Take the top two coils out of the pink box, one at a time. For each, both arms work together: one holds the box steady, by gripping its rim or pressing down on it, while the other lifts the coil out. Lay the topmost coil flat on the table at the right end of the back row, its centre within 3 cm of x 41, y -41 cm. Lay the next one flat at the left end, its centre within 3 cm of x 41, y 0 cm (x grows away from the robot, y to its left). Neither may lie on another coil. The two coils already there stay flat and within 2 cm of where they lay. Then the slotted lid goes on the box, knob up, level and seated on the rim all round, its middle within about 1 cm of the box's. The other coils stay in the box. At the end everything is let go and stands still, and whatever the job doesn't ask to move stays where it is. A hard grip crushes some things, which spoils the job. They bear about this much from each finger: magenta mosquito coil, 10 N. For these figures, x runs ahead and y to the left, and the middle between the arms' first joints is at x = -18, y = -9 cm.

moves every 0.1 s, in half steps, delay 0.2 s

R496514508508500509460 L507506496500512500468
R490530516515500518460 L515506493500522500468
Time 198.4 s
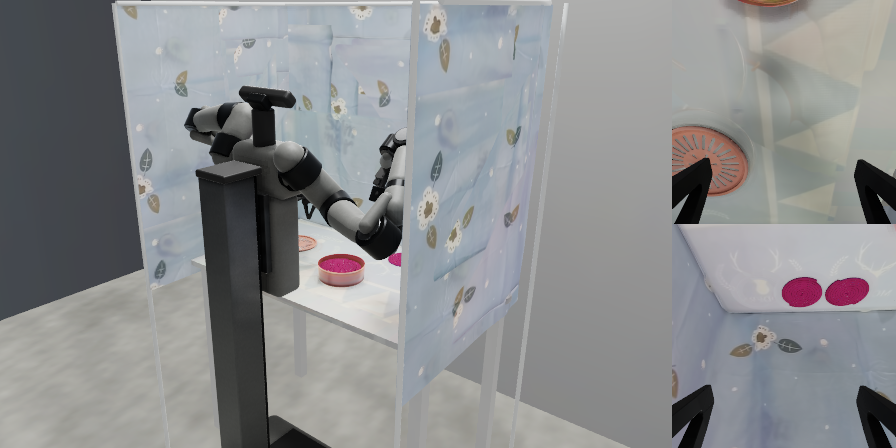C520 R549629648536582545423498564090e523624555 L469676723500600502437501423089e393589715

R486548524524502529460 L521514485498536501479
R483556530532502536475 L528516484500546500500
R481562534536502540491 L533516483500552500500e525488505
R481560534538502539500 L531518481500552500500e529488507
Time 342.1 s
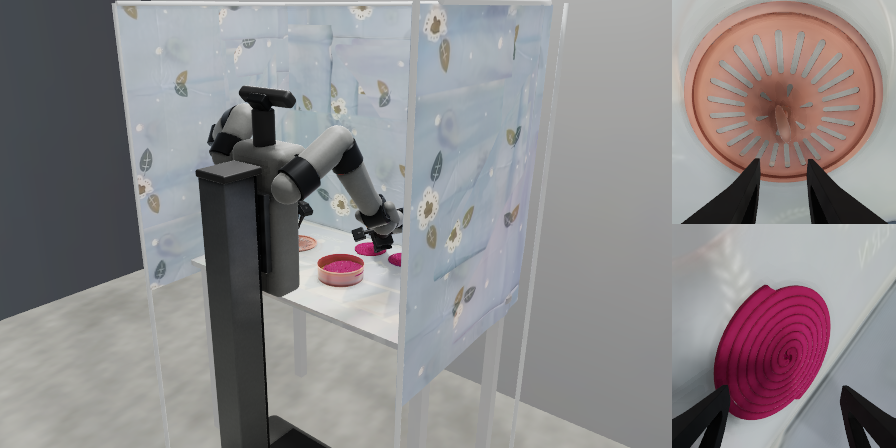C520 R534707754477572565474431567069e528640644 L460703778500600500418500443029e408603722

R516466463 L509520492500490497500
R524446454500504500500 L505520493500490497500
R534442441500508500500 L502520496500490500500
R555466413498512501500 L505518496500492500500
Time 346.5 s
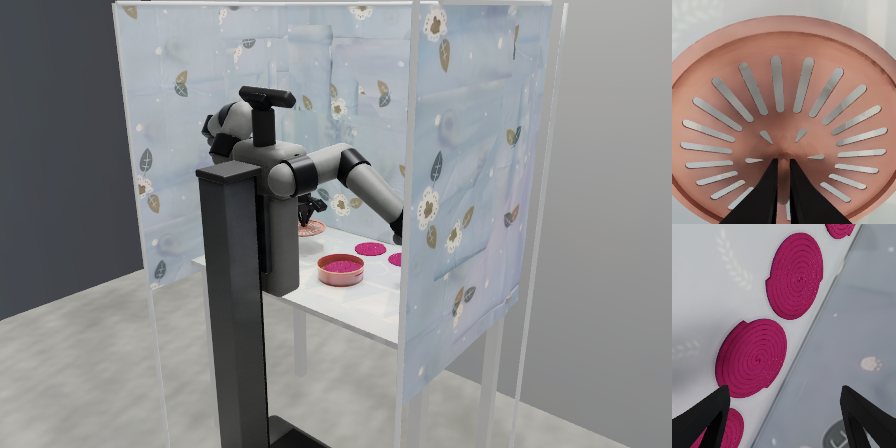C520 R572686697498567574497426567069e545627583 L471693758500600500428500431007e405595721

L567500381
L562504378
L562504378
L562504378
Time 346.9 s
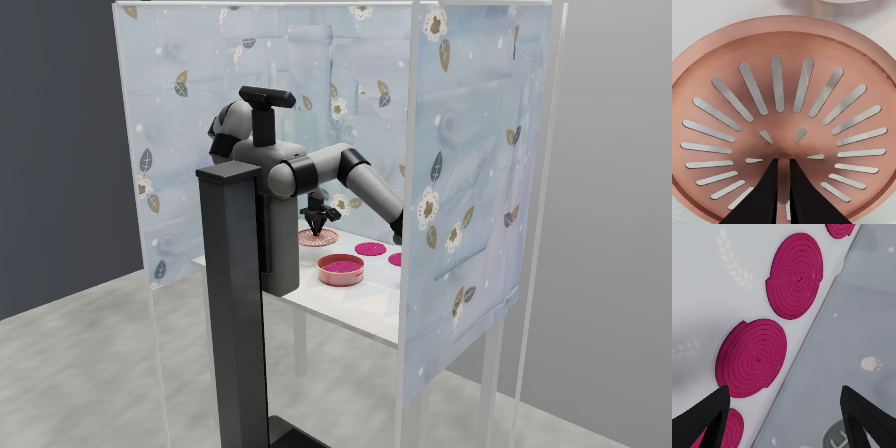C520 R572686697498567574497426567069e545627583 L484694736501600501428501431007e411598722

L559504380
L551508384
L540512401
L534512416
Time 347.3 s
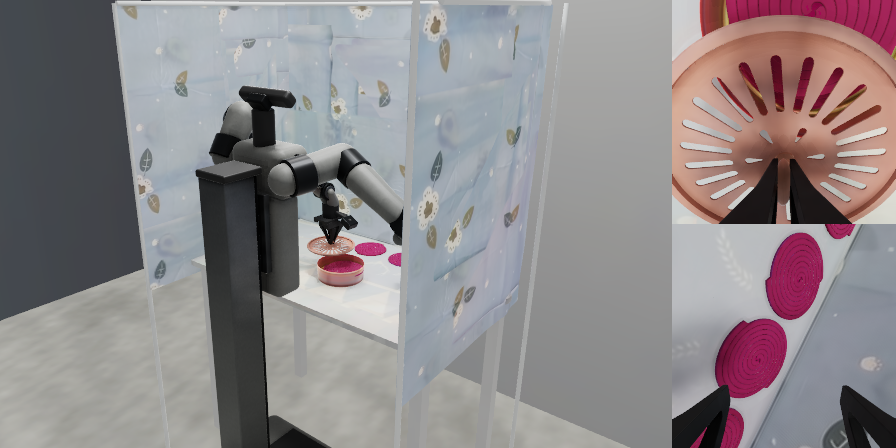C520 R572686697498567574497426567069e545627583 L498693712501600502428502430007e424605722

L515520446
L503528469
L491522492
L487514500
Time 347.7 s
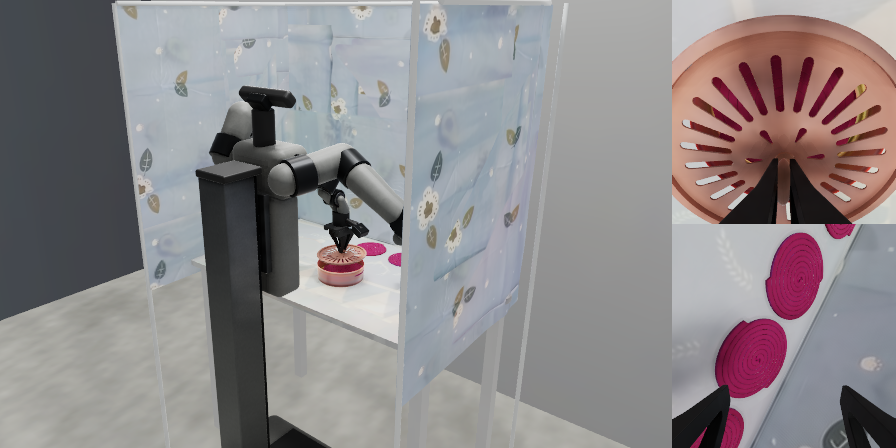C520 R572686697498567574497426567069e545627583 L505695700503600499427502432007e432612721

L492506499
L492504499
L492504499
L492504499
L494504500
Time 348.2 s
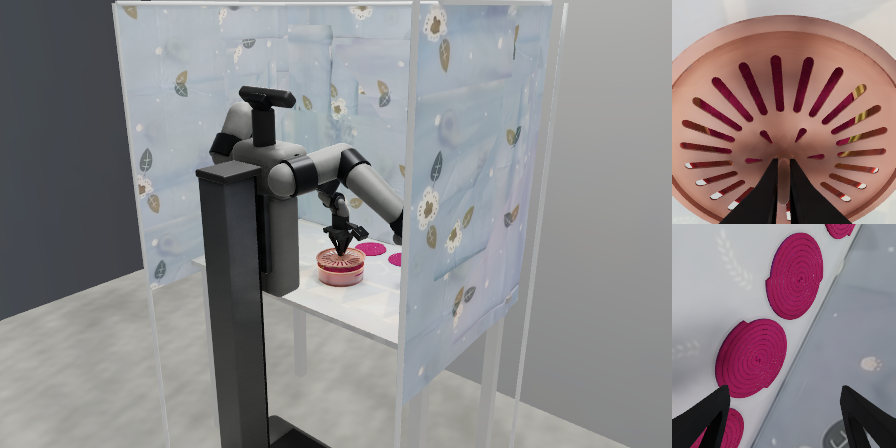C520 R572686697498567574497426567069e545627583 L504696700502600499427501431007e432613721

L497502500
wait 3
L500508500
L503516500
L504518499
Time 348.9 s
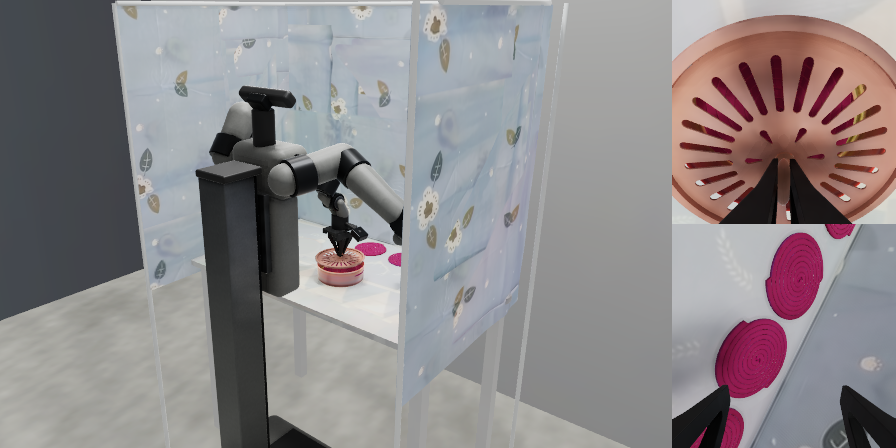C520 R572686697498567574497426567069e545627583 L503697701501600500428500431007e432613721

L507512496
L509508498
L506510498
L506506498
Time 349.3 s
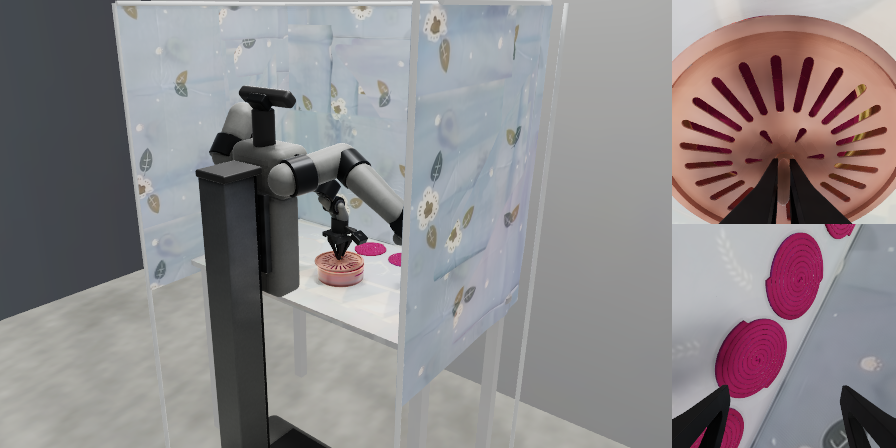C520 R572686697498567574497426567069e545627583 L503700701500600499428499430007e433615721

L506502498
L506500498
L506500498
L506500498
L506500498
L504500499
hold
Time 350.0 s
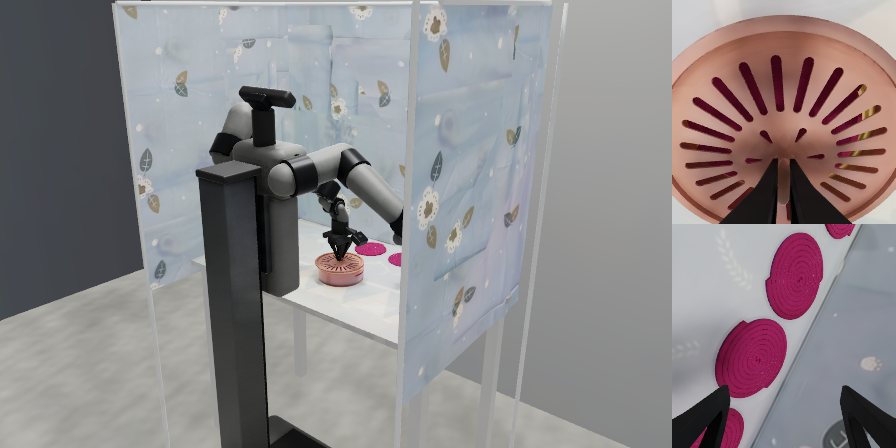C520 R572686697498567574497426567069e545627583 L503701701500600499428500431007e433615720

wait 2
L502500499502500499529
L500500500502500499529
L499500498500500500524
L497500500498500501505
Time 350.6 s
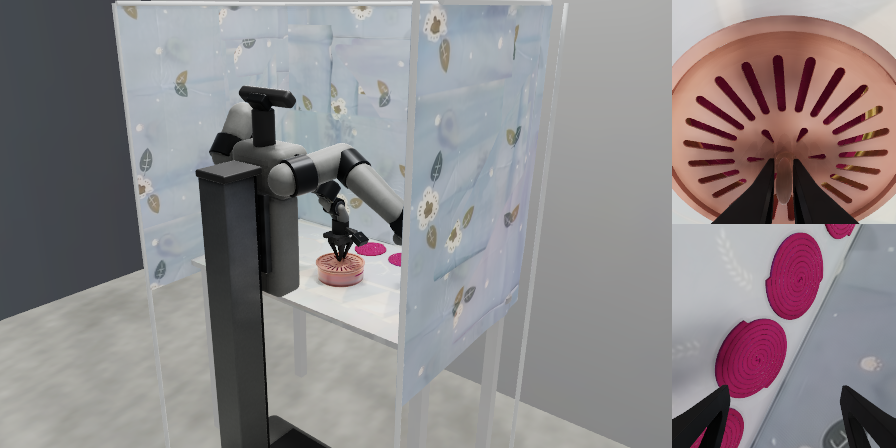C520 R572686697498567574497426567069e545627583 L504701701501600500428501431021e433615720

L500498500
L500498500
hold
L499480498
L500460500
L491430505
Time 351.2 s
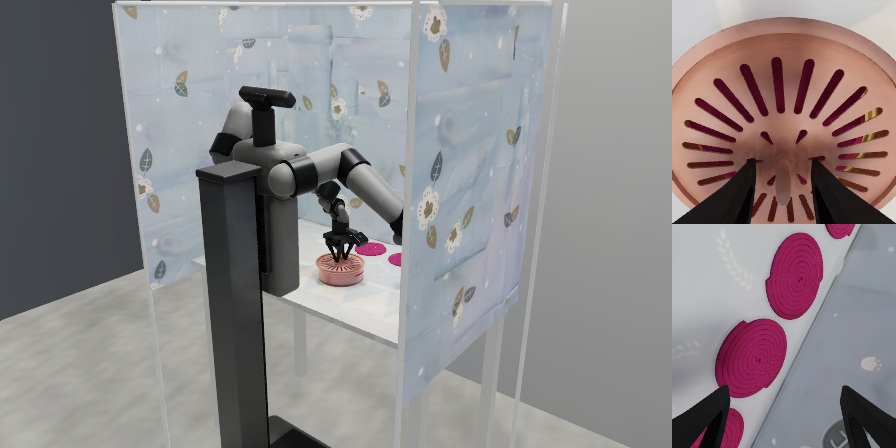C520 R572686697498567574497426567069e545627583 L504701700501600500427500431034e432614721

L478414511
L469416519
L463428521
L466450518
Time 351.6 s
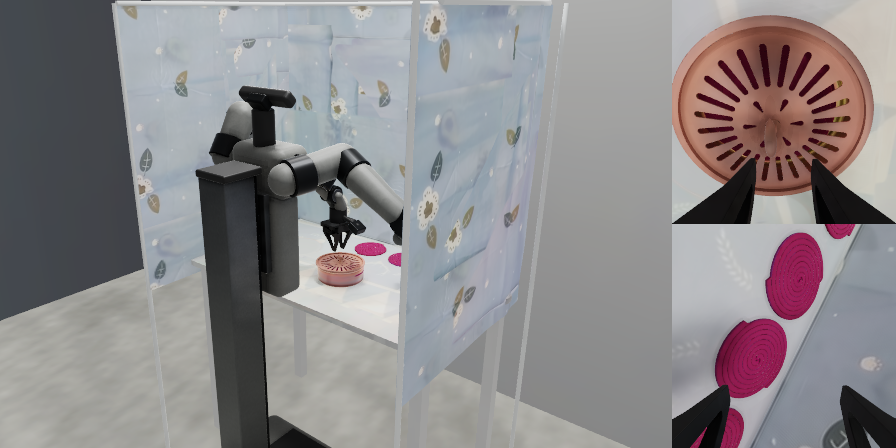C520 R572686697498567574497426567069e545627583 L501689700501600499426500432034e430608722

L477464516
L489480509
L495490504
L501494502
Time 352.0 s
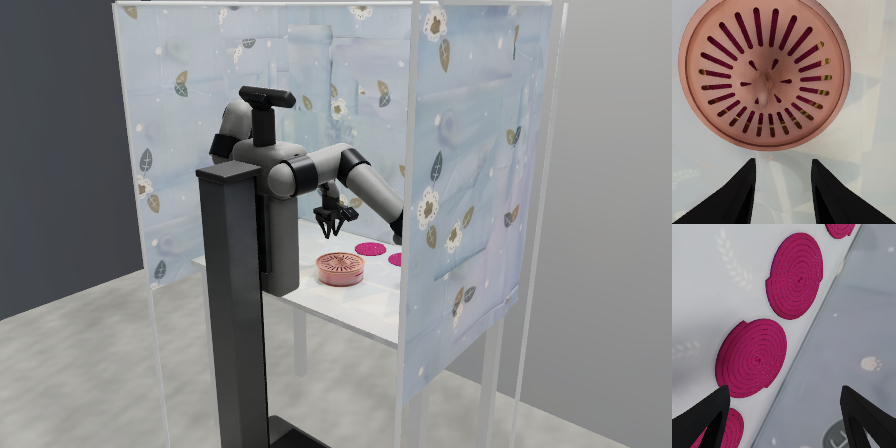C520 R572686697498567574497426567069e545627583 L496680702501600500427500432034e424600723

L501494502
L501494502
L501496502
hold
hold
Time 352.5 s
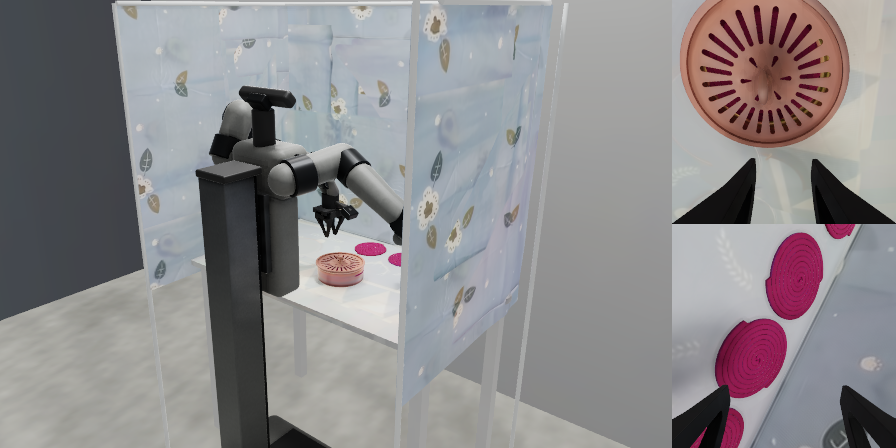C520 R572686697498567574497426567069e545627583 L496679702501600499427500432034e423599723

hold
hold
hold
hold
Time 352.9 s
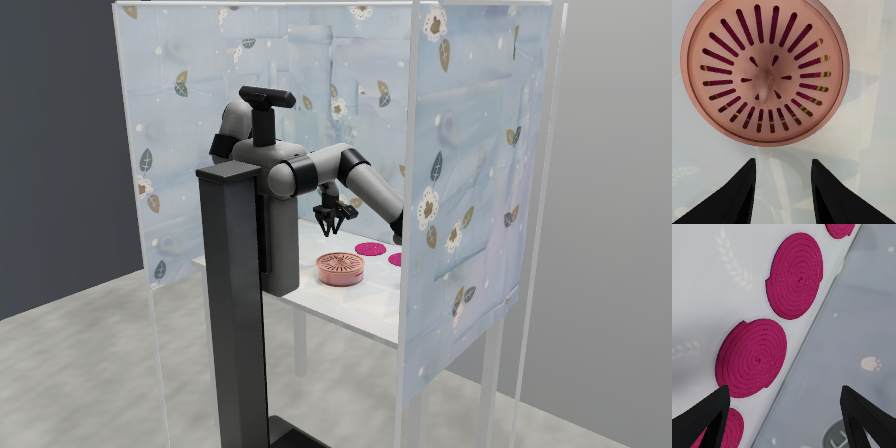C520 R572686697498567574497426567069e545627583 L496679702501600500427500431034e423599723

hold
hold
hold
hold
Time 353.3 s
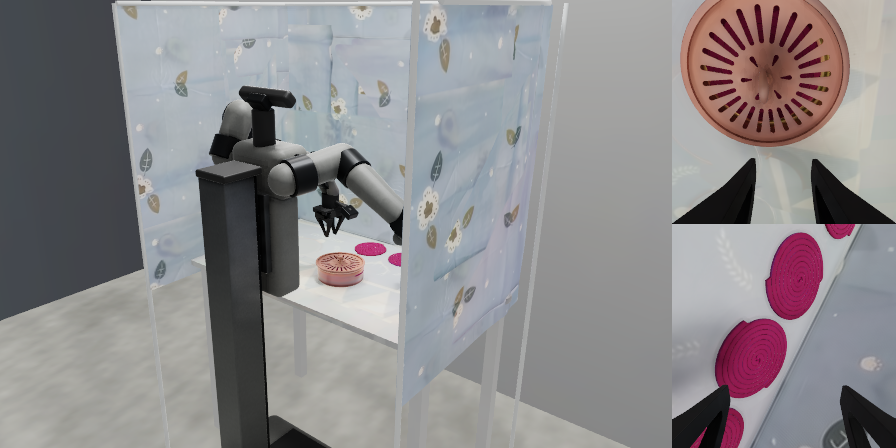C520 R572686697498567574497426567069e545627583 L496679702501600500427500431034e423599723

hold
hold
hold
hold
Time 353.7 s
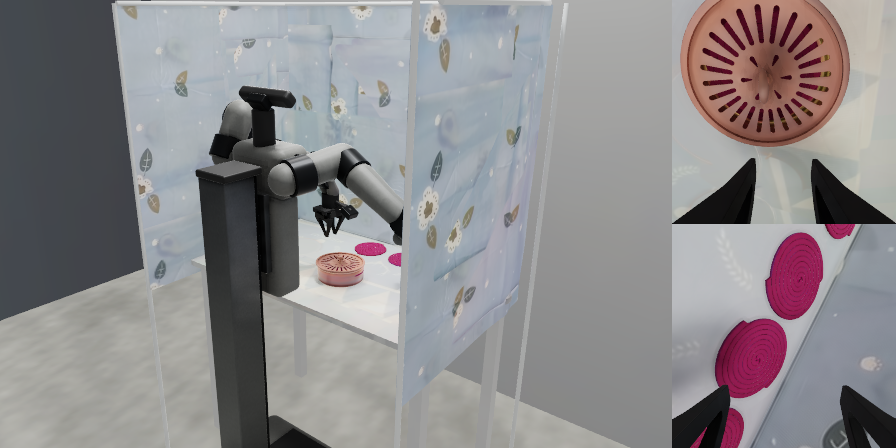C520 R572686697498567574497426567069e545627583 L496679702501600500427500431034e423599723

done
